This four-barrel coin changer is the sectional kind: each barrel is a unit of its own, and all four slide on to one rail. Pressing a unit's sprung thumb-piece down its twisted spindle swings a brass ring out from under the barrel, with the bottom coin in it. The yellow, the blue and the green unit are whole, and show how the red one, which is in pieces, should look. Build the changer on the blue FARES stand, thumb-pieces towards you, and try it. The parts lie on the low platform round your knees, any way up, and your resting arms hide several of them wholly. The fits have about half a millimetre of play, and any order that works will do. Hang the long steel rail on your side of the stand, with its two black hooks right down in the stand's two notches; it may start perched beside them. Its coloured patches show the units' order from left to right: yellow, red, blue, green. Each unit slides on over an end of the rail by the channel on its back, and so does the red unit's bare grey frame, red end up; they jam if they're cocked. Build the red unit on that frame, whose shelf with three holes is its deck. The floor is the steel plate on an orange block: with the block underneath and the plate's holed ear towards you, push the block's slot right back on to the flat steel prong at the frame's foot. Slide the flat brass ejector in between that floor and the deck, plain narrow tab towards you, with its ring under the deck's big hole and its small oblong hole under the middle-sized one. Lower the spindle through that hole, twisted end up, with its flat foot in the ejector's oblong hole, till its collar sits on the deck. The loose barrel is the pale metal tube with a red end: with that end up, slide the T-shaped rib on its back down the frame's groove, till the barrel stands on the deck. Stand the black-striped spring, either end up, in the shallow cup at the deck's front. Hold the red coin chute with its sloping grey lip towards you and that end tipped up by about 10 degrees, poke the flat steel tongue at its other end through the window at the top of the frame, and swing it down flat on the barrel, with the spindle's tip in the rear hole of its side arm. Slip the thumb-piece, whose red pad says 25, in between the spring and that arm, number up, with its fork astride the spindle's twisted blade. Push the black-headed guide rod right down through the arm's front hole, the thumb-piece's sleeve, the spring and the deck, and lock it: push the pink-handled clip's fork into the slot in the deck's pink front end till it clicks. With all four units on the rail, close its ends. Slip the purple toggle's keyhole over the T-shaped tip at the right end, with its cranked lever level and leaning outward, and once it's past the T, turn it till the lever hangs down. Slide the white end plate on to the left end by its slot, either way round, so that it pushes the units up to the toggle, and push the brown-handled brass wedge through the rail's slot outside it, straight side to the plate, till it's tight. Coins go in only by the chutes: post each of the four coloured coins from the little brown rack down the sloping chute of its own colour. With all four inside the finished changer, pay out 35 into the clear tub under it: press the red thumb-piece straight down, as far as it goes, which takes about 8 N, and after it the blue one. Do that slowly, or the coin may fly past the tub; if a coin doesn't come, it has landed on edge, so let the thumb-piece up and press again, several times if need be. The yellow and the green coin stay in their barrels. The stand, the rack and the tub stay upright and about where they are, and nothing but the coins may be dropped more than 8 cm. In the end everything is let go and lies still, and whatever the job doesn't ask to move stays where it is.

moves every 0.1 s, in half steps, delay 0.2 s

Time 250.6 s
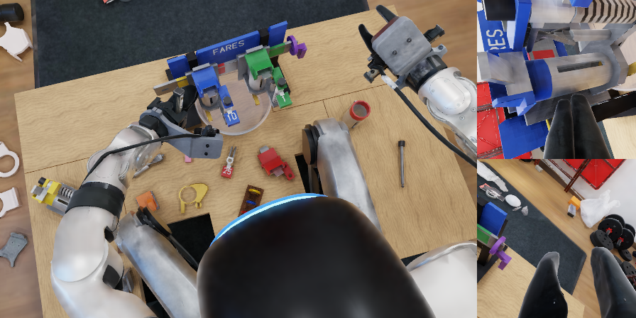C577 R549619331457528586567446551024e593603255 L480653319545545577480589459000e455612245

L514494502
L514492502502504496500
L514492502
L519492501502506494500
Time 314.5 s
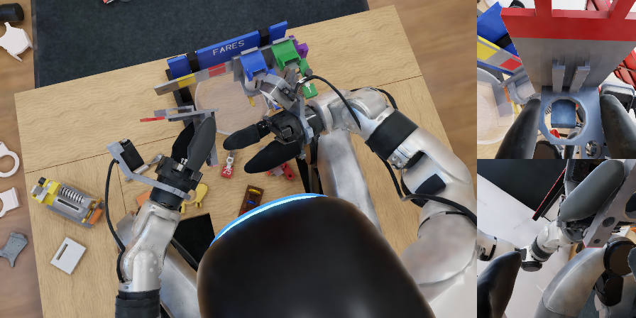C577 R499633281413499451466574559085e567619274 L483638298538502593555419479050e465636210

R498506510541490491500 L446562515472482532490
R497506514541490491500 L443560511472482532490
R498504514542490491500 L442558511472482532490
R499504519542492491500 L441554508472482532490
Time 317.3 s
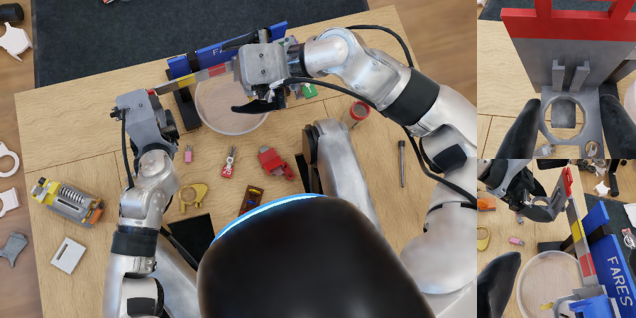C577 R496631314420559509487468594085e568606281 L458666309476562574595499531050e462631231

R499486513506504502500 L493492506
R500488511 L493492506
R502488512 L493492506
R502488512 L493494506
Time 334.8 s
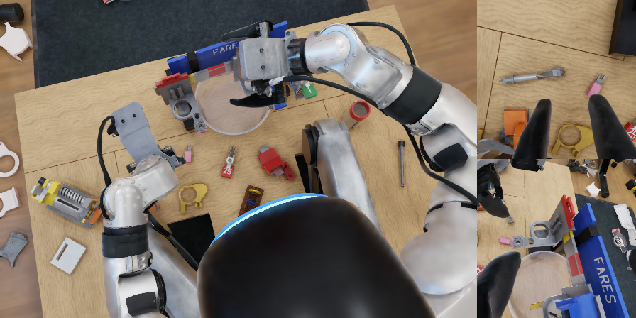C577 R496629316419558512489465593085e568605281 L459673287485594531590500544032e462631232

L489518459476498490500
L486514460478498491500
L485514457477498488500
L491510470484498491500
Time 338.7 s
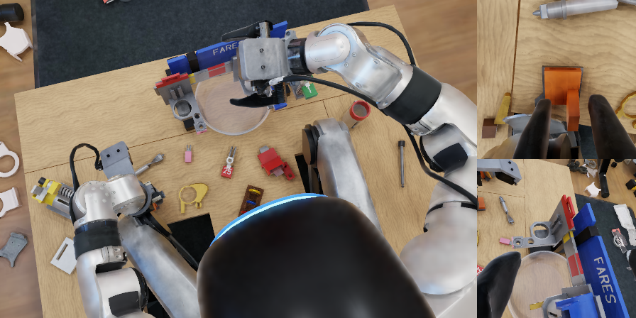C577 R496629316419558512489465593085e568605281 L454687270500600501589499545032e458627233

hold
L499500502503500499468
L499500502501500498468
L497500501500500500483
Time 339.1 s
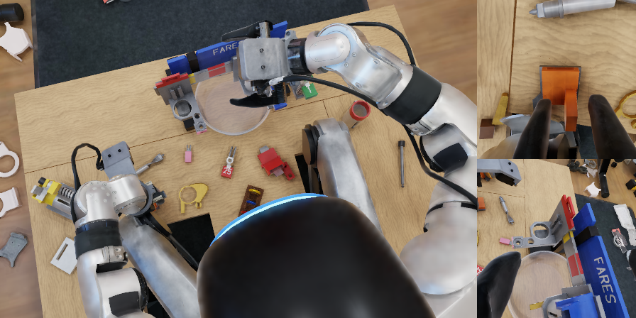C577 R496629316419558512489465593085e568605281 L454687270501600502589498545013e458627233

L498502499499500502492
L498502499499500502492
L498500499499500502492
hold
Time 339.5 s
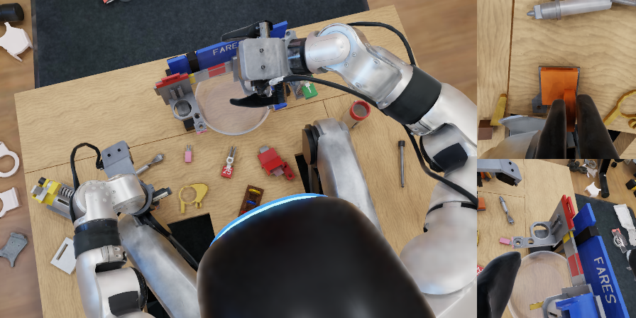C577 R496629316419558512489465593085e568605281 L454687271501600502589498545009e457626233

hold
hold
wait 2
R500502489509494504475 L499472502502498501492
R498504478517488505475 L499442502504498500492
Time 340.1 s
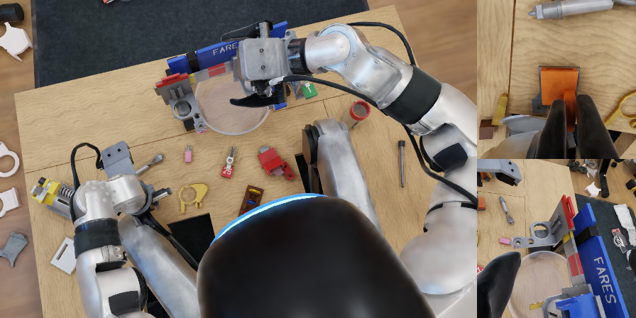C577 R496629316419558512489465593085e569606281 L454687271501600501589498545009e457627233

R497500475519486506486 L507436505506500496492
R494496467524484510500 L497448518521496496492
R495498455526480511500 L489462528534492497492
R494492441529476514500 L489466537544494498492
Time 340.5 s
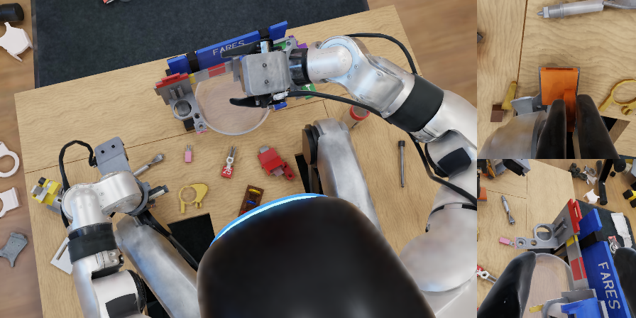C577 R496631311416553512483454587061e572607278 L454678272501600508588496547009e457627229

R492486436528474516500 L497466544548500500492
R491482427525472519500 L508466544546510497492
R493480422524472521500 L512466539545514497492
R495478416521472522500 L514464534541518500492
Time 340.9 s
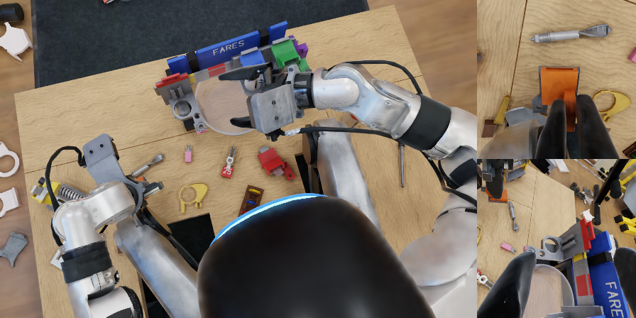C577 R495630301411545508477442578061e576609275 L454674277503595530588483544009e456629224

R497476412517472522500 L518462531540522503492
R497480438511480515500 L510470523528516505492
R498488467505490509500 L506468522527516507492
R500496489 L505466524530518510492
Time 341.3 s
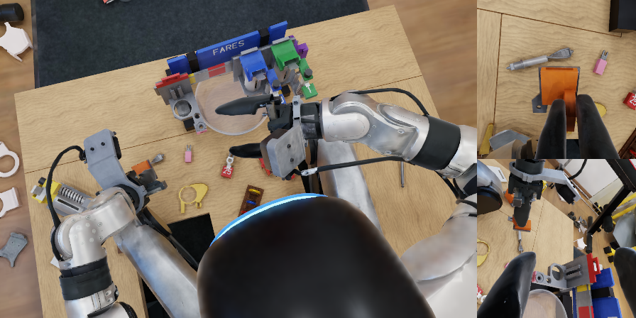C577 R495626288406533498474431568061e580610271 L456668283507586550592475529009e455629220

R502502494 L502458527534522516492
R502504494 L503454529536524519492
R502504494 L499450530534524523492
R502504494 L495450528533524524492
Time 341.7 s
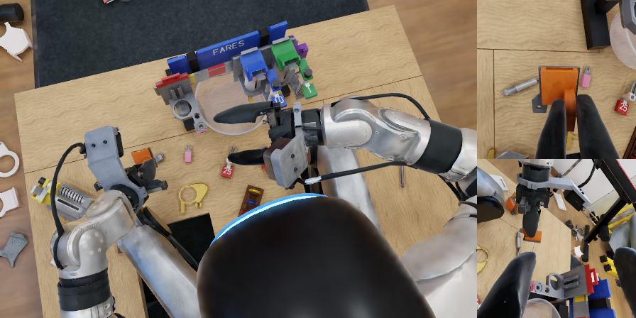C577 R494625287405532498475430566061e580610271 L457661288508575565597479511009e453627216

R503504497 L494448526531522525492
R503506497 L496448524530522527492
R503506497 L502448520530524527492
R503506497 L503448519530526527492
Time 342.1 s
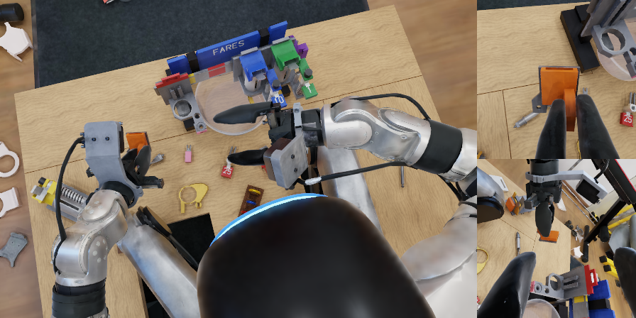C577 R494625287405532497475429566061e580610271 L457654292508565575600492497009e451624214

R503506497 L507446516527526528492
R503506497 L509446515527526528492
R501504498 L515448511527528528492
R501504498 L518448509527528528492
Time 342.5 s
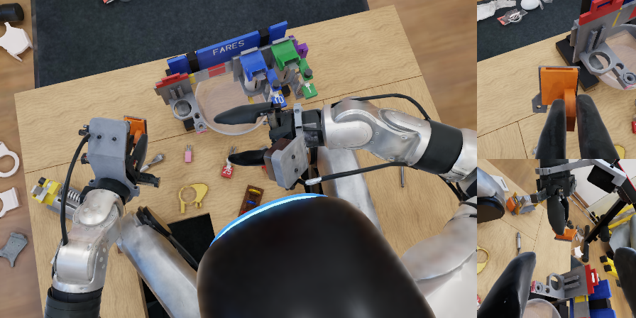C577 R495625287405532497474430566061e580610271 L458645295511554583598509481009e448621213

R501504498 L524454505524530527492
R501504498 L527456502521530528492
R501502498 L531460498521532528492
R501502498 L535460495521534528492
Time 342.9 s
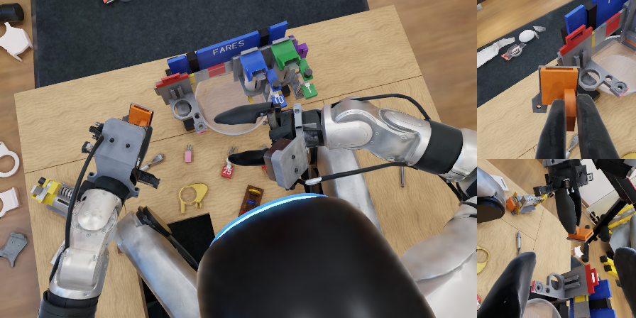C577 R495625287405532497474430566061e580610271 L462638296519545587590527466009e447618211

L536464491519534527492
L538470485516534528492
L538476481515534528492
L540480477515536528492
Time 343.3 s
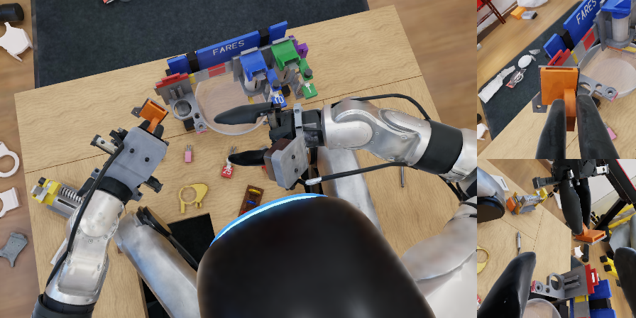C577 R495625287405532497474430566061e580610271 L469632294532540586573547451009e445614210

L540486475512536529492
L541488474510536528492
L536494471508532527492
L530494473508528523492
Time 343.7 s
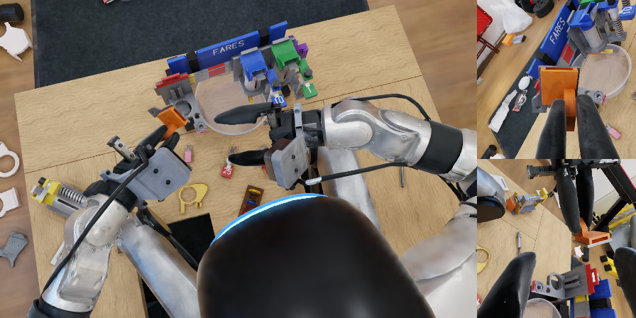C577 R495625287405532497474430566061e580610271 L476630290544541580553560440009e444611209

L524496478508524518492
L514500486504514510492
L509502489503512510492
L507502488501510509492
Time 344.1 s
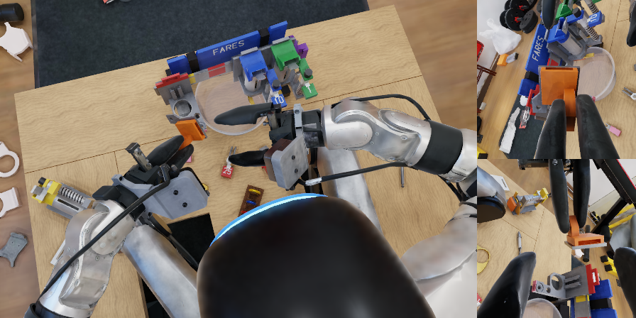C577 R495625287405532497474430567061e580610271 L480629287550542576539567437009e443609208

L508502486502512512492
L510502487502512512492
L511504485502512512492
L508502486501510509492
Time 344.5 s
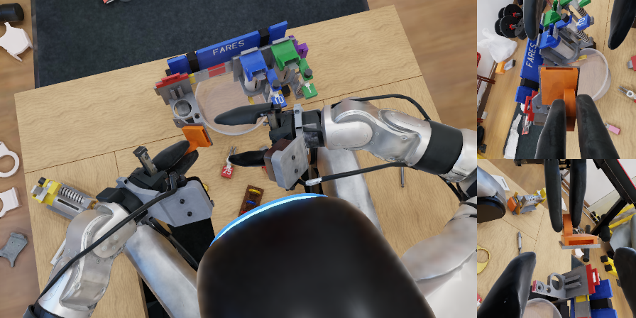C577 R495625287405532497474430567061e580610271 L482629285553545572531569435009e443608208

L504500491502506505492
hold
hold
L497498501
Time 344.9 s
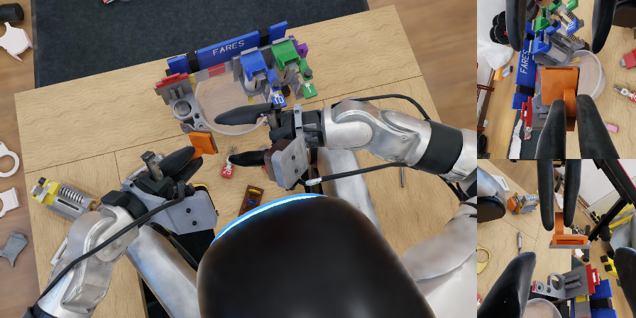C577 R495625287405532497474430567061e580610271 L484630283555546570526570434009e443607208

L496498500
L497498501
L496498500
L497498503
L497498503
R490508498 L497498503
R480512496501500503500
R475514498
R484512502
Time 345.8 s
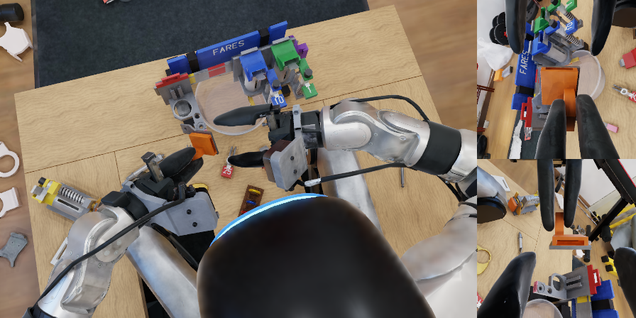C577 R493626286405531497475430567061e579611271 L484630283555546570525570434009e443607208

R486508503
R486506503
R484504502
R484506502
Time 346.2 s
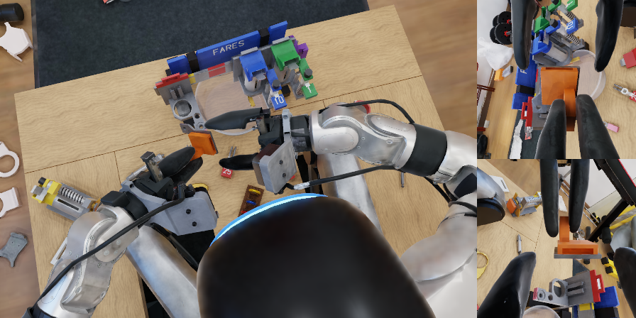C577 R490628286405531497475430566061e577613272 L484630283554546570525571434009e443607208

R482506501
R484506502
R490504503
R495500502
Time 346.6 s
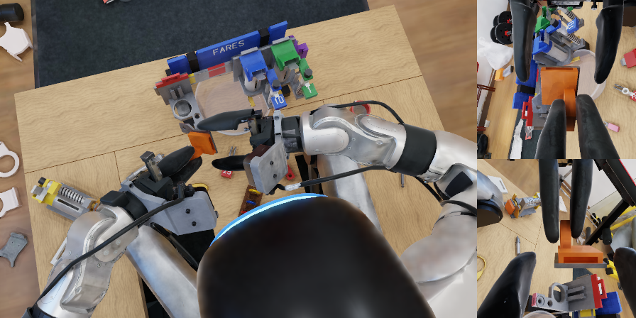C577 R488629286405531497475430566061e575614272 L483630283554546570525571434009e443607208

R496498500
R496498500
R496496500
R496496500
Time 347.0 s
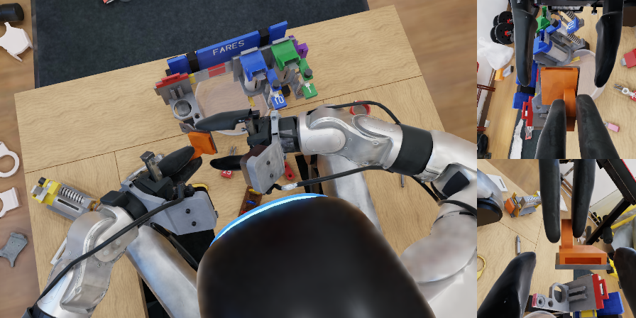C577 R488630286405532497475430567061e574615273 L483630283554546570525571434009e443607208

R496496500
R497498501
R497498501
R496496498
R496496498
R496496498
R496496498
R496496498
R496496498
R498496499
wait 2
R498498499502498501460
R498498499502498501460
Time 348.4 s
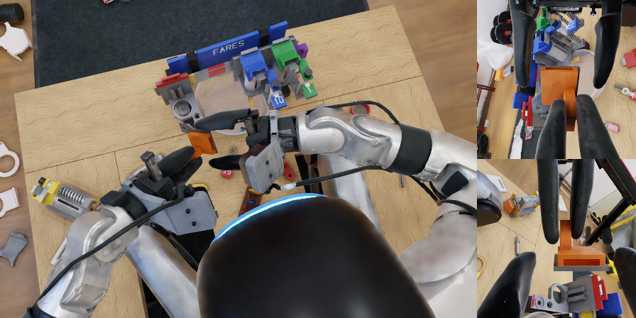C577 R487629286405532497475430566061e574615273 L483630283554546570525571434009e443607208

R500500500500500500460
R501502498500500500464
R501502498500500500464
R501502498500500500464
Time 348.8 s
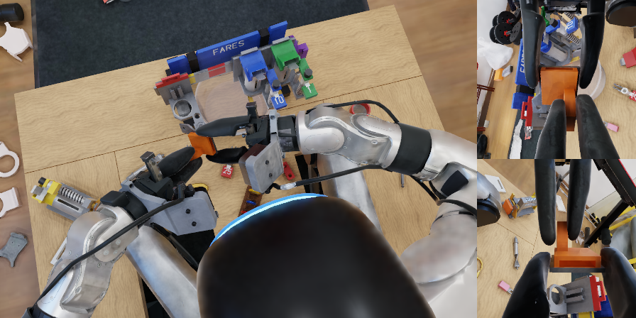C577 R487629287405531497475429566038e574615273 L484630283554546570525571434009e443607208

hold
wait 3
L500500500500500500516
L500500500500500500516
L500500500500500500512
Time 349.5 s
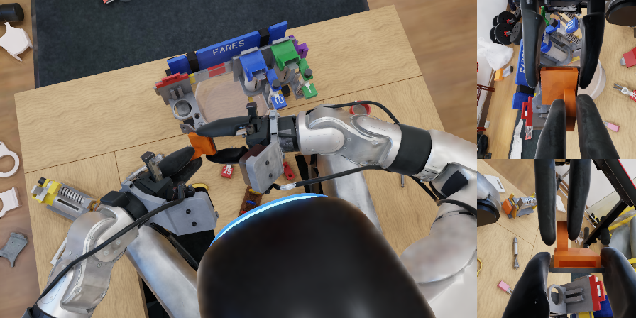C577 R487629286405531498475429566038e574615273 L483630283554546570525571434011e443607208

R499496502
R499496502
R499496502
R498496504
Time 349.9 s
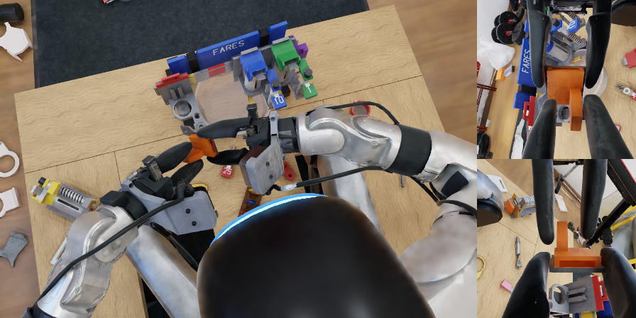C577 R487630286405532497474429566038e574615273 L483630283554546571525571434023e443605207

R499496502 L493496486
R499496502 L485490479
R499498502 L486482477
R499496502 L496480490
R499496502 L495482491
R499496502 L493486491
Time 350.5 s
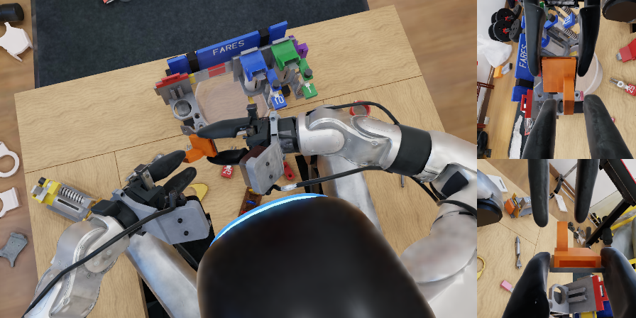C577 R487630286405532497474429566038e574615273 L481628280554547570525571434023e443601204

R499496502 L492488488
R499496502 L493484491
R498498504 L493484491
R498498504 L493484491
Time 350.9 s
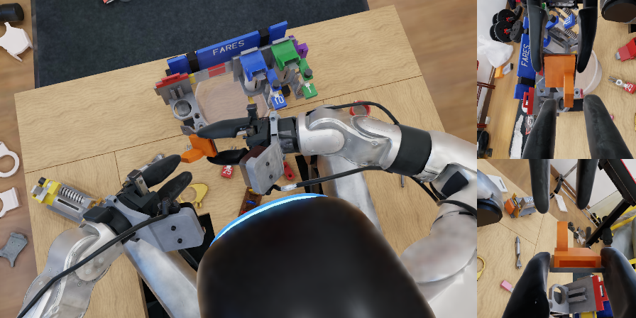C577 R487629286405532497474429566038e574615273 L479627277554547570525570433023e443596202

R499498502 L494484498
L498484504
R499496502 L500490504
R499496502
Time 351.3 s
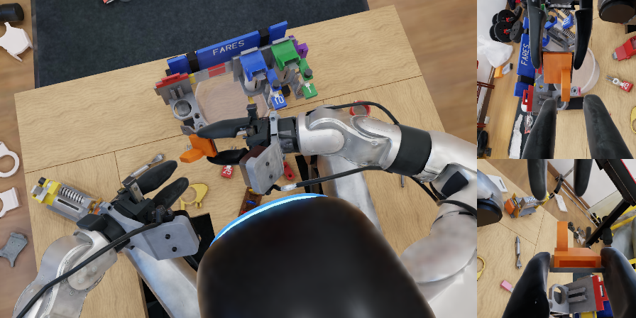C577 R487630286405532497475429566038e574615273 L479626276554546570525571434023e443594201

hold
hold
hold
hold
hold
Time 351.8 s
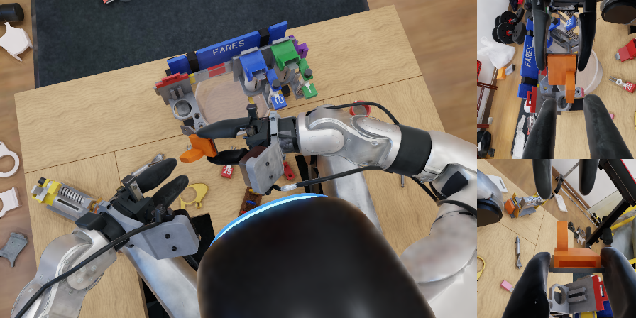C577 R487629286405531497475429566038e574615273 L479625276554546570525571434023e443593201

hold
hold
R504502502485504500490
R506506502470508501490
R510510502459512500490
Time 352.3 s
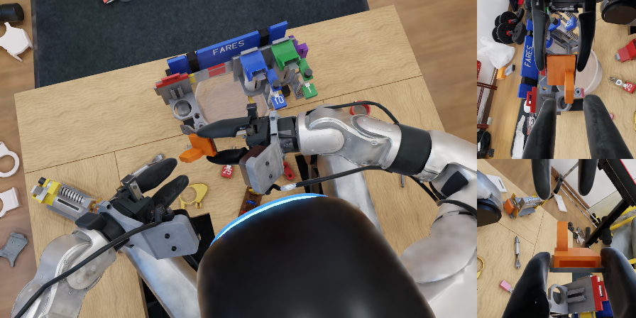C577 R487629286405531497476431568038e574615272 L479625276554546570525571434023e443593201

R511514500455512499490
R510514497454512501490 L474502515510492506508
R509512495454510501490 L450504532521480511508
R509512493454510501490 L434508540528474516500
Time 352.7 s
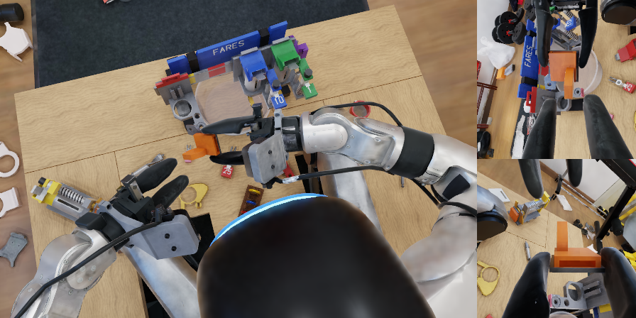C577 R489631287405530497481448583038e575616271 L478625277553545572526572436026e443594201

R512512492454510501490 L432512539527474518500
R511510489454508503490 L434512536528476520500
R510510487454506503490 L437514533530476521500
R509510489454506503490 L446512527531480524500
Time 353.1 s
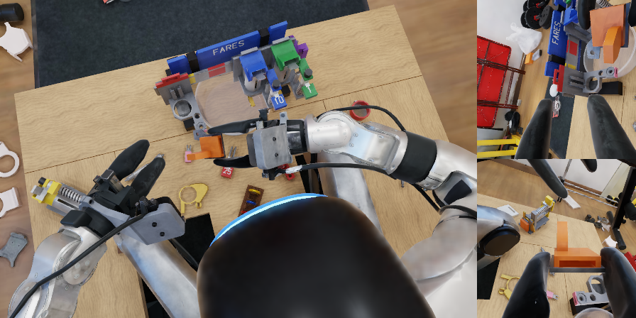C577 R491633285404528495487474596038e576617269 L465625285535532588527586457030e444600201

R512512492454506503490 L450510527533482524500
R512512492453506504490 L462510525534486527500
R511510494453504504490 L471508523534490527500
R510510496453504504490 L488508519534498529500
